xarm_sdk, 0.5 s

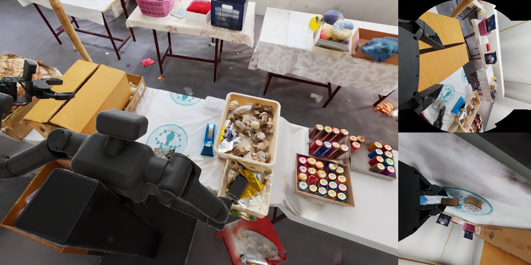R 279 -49 34, 84 29 -46, 32 42 85, 23. L 267 429 430, 75 -32 -58, -41 -91 -2, 108. Camera -215 -385 1190, 50 17 -85, 33 -95 0
right.set_servo_cartesian([279.2, -49.0, 34.2, 118.2, 14.9, 117.0])
right.set_gripper_position(180)
left.set_servo_cartesian([267.4, 429.4, 430.0, -178.3, -54.3, -25.3])
left.set_gripper_position(850)

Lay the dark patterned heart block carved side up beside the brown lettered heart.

right.set_servo_cartesian([280.6, -48.4, 32.0, 117.4, 14.9, 116.9])
right.set_gripper_position(0)
